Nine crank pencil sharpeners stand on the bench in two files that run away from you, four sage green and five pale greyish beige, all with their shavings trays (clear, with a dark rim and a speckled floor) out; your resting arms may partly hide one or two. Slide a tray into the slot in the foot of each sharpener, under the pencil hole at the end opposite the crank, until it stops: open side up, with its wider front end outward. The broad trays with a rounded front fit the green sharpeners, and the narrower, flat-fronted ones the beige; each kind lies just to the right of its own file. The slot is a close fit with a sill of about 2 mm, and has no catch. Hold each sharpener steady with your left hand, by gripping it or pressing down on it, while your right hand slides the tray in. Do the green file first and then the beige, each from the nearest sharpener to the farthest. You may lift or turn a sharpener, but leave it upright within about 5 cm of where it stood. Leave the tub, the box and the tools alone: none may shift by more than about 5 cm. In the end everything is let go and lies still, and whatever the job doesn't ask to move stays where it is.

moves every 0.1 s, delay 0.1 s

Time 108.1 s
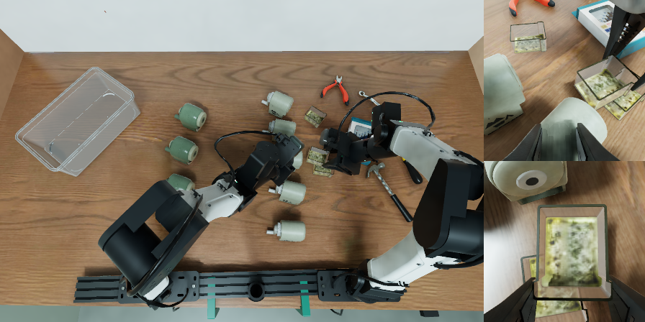C570 R558688317445582515532503595047 L532678318564552556566500425025

R499514483496500493490 L483548481488500511500
R501514482495500492490 L482548481488500511500
R501515483495500492490 L482548481488500511500
R501515484495500493490 L482548481488500511500
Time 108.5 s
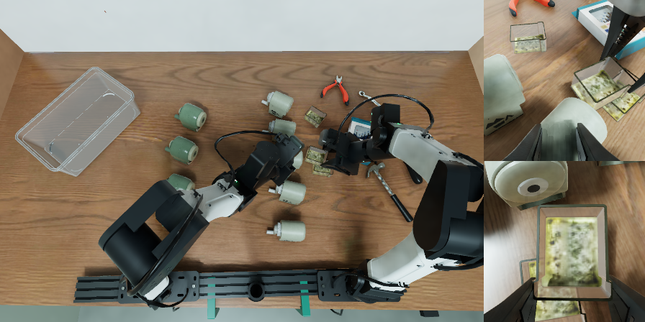C570 R558688317445582517531501595047 L532678318564552556566500425025

R502515484495501494490 L482548481488500511500
R502515484495501494490 L482548481488500511500
R501515484494501494490 L482548481488500511500
R501515484494500494490 L482548481488500511500
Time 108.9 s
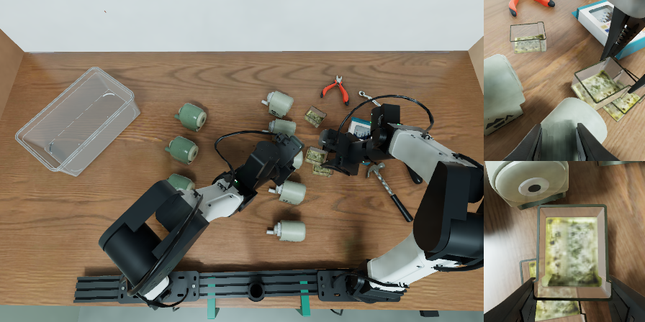C570 R558688317445582518531500595047 L532678318564552556566500425025

R502515485494501494490 L482548481488500511500
R502515485494501494490 L482548481488500511500
R502514485494501494490 L482547481488500511500
R502514485494501494490 L482547481488500511500
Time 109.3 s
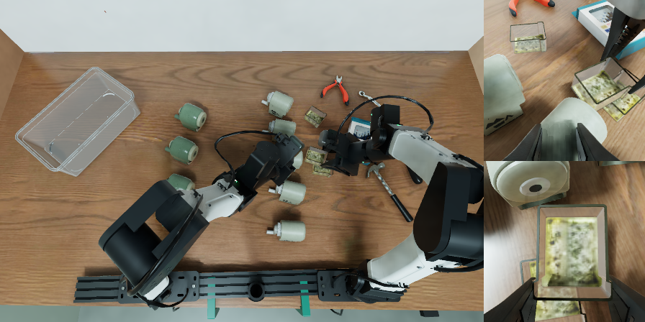C570 R557688317445582518531500595047 L532678318564552556566500425025

R501509487496498494490 L482547481488500511500
R500503488498496494490 L482548481488500511500
R503507484497495492490 L482547481488500511500
R506512478494495491490 L482548481488500511500
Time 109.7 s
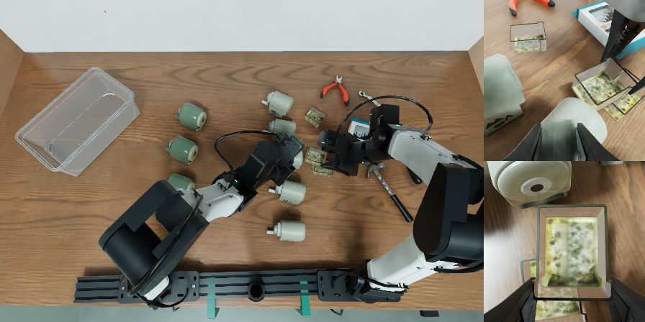C570 R557688316446583517530499595047 L532678318564552556566500425025

R505514478493496493490 L482547481488500511500
R504516479492497494490 L482547481488500511500
R506515485493499496490 L482547481488500511500
R509514491494499497490 L482548481488500511500
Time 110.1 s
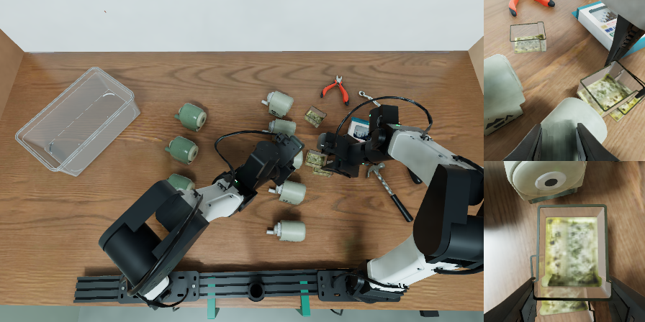C570 R557689315447584515527500596047 L533678318564552556566500425025

R510513493494500497490 L482548481488500511500
R510513496495500497490 L482547481488500511500
R510512497496500497490 L482548481488500511500
R511512498496500496490 L482547481488500511500
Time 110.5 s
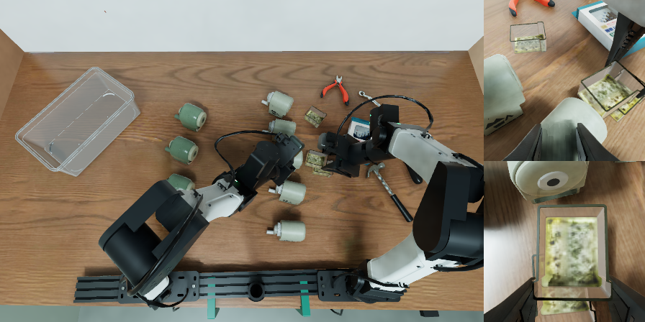C570 R557688315445583513526502597047 L533678318564552556566500425025

R510512497496501496490 L482547481488500511500
R510513496497501495490 L482548481488500511500
R510512496497501495490 L482548481488500511500
R510513495496501495490 L482548481488500511500
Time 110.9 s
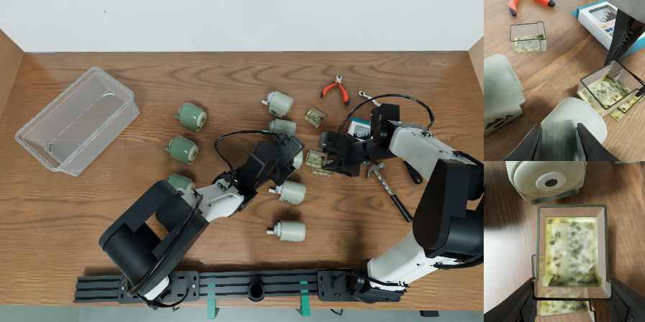C570 R558688315444582513526502597047 L533678318564552556566500425025

R510513495496501495490 L482548481488500511500
R510513495496501495490 L482548481488500511500
R510512495497501495490 L482548481488500511500
R510512496497501495490 L482547481488500511500
R510513495496501495490 L482548481488500511500
R508511499498501497490 L482547481488500511500
R507510504499501499490 L482547481488500511500
R509519501496502497490 L482548481488500511500
R512527497493503495490 L482548481488500511500
R511528492492502494490 L482548481488500511500
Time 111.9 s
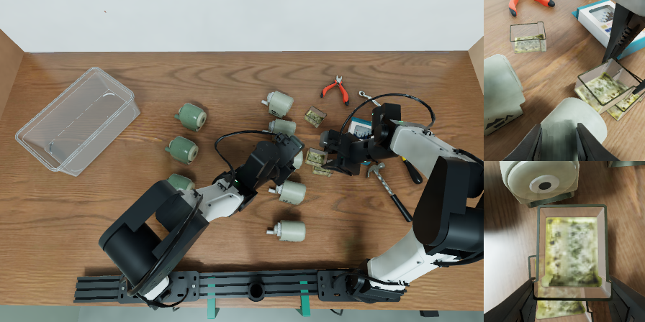C570 R558688316442580514527503596047 L533678318564552556566500425025

R511528487492501494490 L482547481489500511500
R510526487493501491490 L482548481488500511500
R508523487494500490490 L482548481488500511500
R508522487494500489490 L482548481488500511500
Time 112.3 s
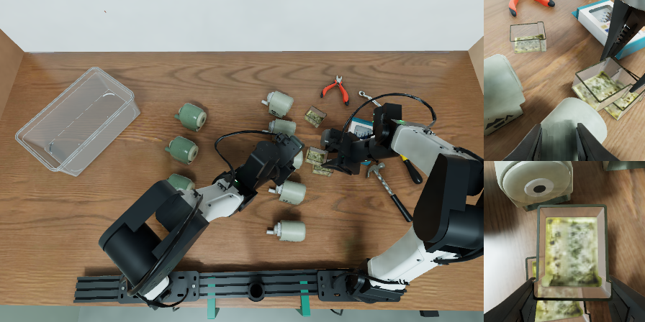C570 R558688317440579514527503596047 L533678318564552556566500425025

R509521488495500489490 L482548481488500511500
R508520488495500488490 L482548481488500511500
R508520488495500488490 L482548481488500511500
R508520488495500489490 L482548481488500511500
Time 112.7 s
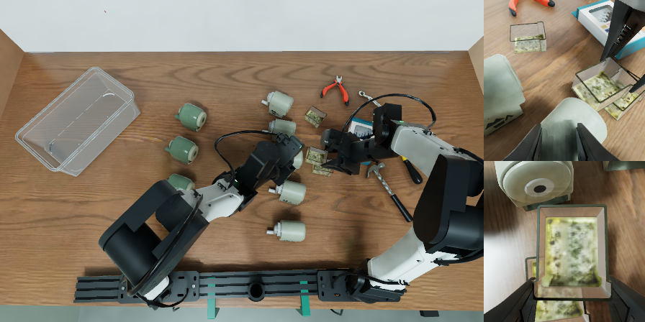C570 R558688317441579515527503596047 L533678318564552556566500425025

R509520488495500490490 L482548481488500511500
R509520488495500490490 L482547481488500511500
R509520488494500490490 L482548481488500511500
R509520488494500490490 L482548481488500511500
R509520489494501490490 L482548481488500511500
R509520489494501490490 L482547481488500511500
R509520489494500490490 L482548481488500511500
R506508491498501490490 L482547481489500511500
R504495495502501491490 L482547481489500511500
R506502486499501488490 L482548481488500511500
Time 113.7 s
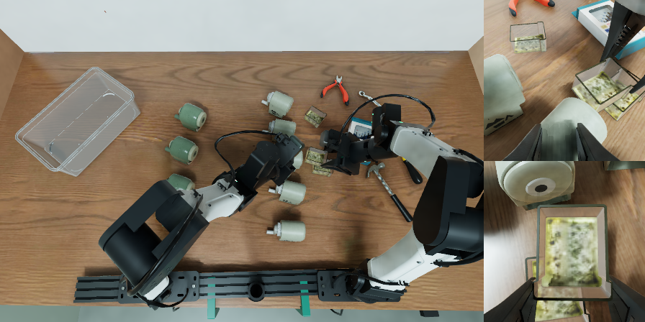C570 R557688317443581515527501596047 L533678318564552556566500425025

R508509480495501487490 L482548481488500511500
R505515481493500491490 L482548481488500511500
R503520483491500495490 L482548481488500511500
R505518489493500496490 L482548481488500511500
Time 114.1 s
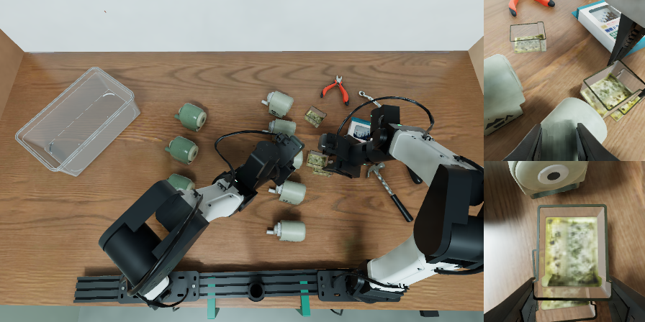C570 R558689314448584515526500596047 L533678318564552556566500425025

R507515494494500497490 L482548481488500511500
R508514496494500498490 L482547481488500511500
R508513498495500498490 L482548481488500511500
R508513498496500498490 L482548481489500511500
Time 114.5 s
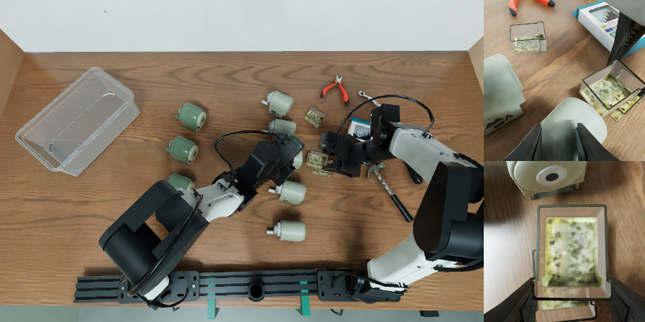C570 R558688315447584513526502596047 L533678318564552556566500425025

R508513498497500497490 L482548481488500511500
R508513497497500496490 L482548481488500511500
R508513496497500495490 L482547481488500511500
R507513495496500495490 L482548481488500511500
